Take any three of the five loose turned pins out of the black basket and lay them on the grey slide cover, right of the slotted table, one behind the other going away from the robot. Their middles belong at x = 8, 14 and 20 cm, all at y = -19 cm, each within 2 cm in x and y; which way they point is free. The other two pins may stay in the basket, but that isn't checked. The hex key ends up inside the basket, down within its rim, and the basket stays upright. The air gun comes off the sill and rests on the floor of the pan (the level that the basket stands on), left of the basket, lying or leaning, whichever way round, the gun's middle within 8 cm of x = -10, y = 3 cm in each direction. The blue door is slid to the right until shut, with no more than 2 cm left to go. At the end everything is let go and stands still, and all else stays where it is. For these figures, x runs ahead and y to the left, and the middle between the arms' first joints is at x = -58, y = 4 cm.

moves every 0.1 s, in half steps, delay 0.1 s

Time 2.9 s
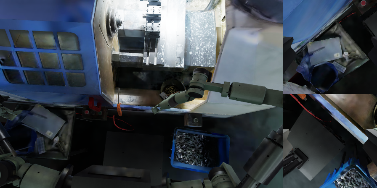C577 R511736292465594503575526560077e611629275 L343693284507597523572511431076e297671286

R413590550517480515500e415526550
R415588544519478515500e413532548
R416586536521474512500e411538545
R420582526521472512500e411542539
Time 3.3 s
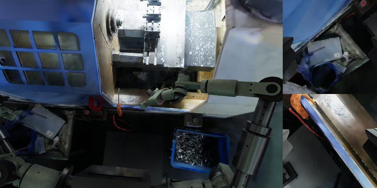C577 R493755303454588510562524575077e594635286 L343693284507597523572511431076e297671286

R423576516521470514500e414542532
R426572505521470514500e416544526
R429564495521470514500e419546522
R431552487519470515500e425544516
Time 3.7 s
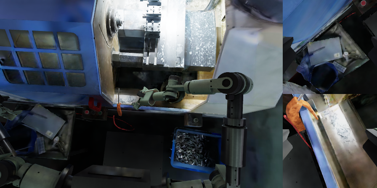C577 R476771307442581513541515590077e576643293 L343693284507597523572511431076e297671286

R436544479517472513500e431542511
R444538474513476513500e424528506
R449532468519468513500e438532503
R458524469513478511500e452530502
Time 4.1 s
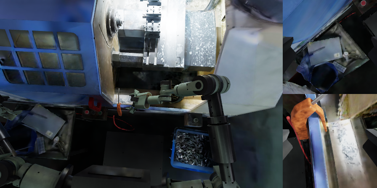C577 R464780303432573510520505598077e562652295 L343693284507597523572511431076e297671286

R466516474509484509500e464524501
R474510478507488508500e474518500
R487506487502492504500e486510499
R496504494e494502500
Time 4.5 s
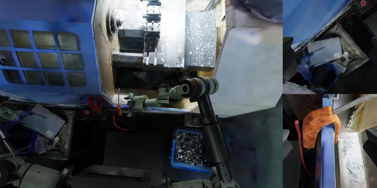C577 R457783298427568506508500600077e555656295 L343693284507597523572511431076e297671286

hold
hold
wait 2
R490506497
R481512493
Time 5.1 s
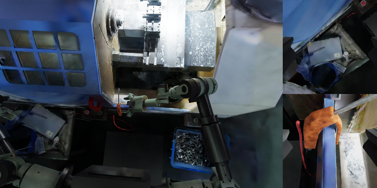C577 R456783298427568505507500600077e554657295 L343693284507597523572511431076e297671286

R479516489
R481514491
R482516495
R480518499
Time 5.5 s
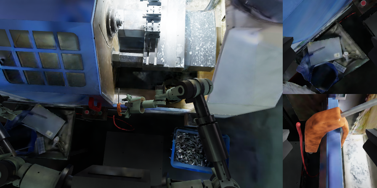C577 R453786297427568505507500600077e551661295 L343693284507597523572511431076e297671286

R480520499
R480520499
R480520499e498530502
R488512499e508524503
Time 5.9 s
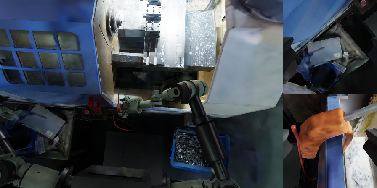C577 R448791297427568505507499600077e548665295 L343693284507597523572511431076e297671286

R496504500500502500469
R500500502502502500469
R500500500500500500477
R498500500498500500484
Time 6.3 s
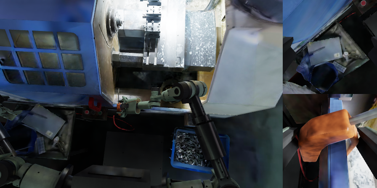C577 R447792296427568506507499600064e549668295 L343693284507597523572511431076e297671286

R500500500500500500484
R500500500500500500484
R502488502
R504476500
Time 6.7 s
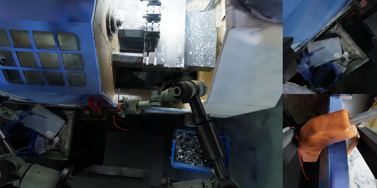C577 R447792296427568506507499600064e549668295 L343693284507597523572511431076e297671286

R506476500
R502472504
R502470502
R504472502
